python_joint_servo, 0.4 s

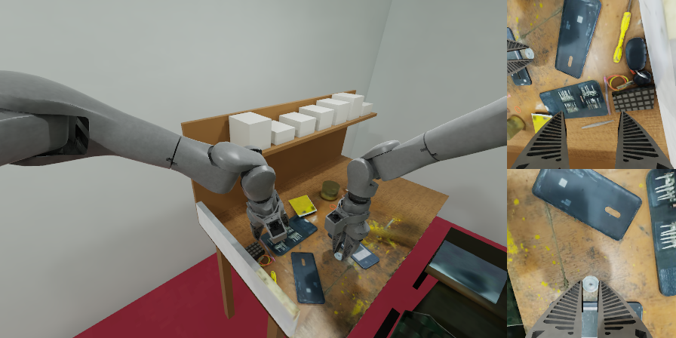R joints 65 -37 -152 -92 29 -6 46, 512 -271 15, 0 -1 -100, 89 45 0, 27. L joints -52 30 118 -116 10 21 -52, 531 -32 103, 38 -18 -91, -28 91 -29, 96. Base. Camera 46 27 618, 87 0 -50, 0 -100 0
right.servo_j([1.129, -0.653, -2.646, -1.614, 0.514, -0.098, 0.804])
right.gripper.move(0.027)
left.servo_j([-0.909, 0.524, 2.059, -2.031, 0.171, 0.375, -0.913])
left.gripper.move(0.096)
base.move(0.000, 0.000, 0.000)

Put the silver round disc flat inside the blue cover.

right.servo_j([1.172, -0.667, -2.646, -1.638, 0.515, -0.092, 0.829])
right.gripper.move(0.021)
left.gripper.move(0.097)
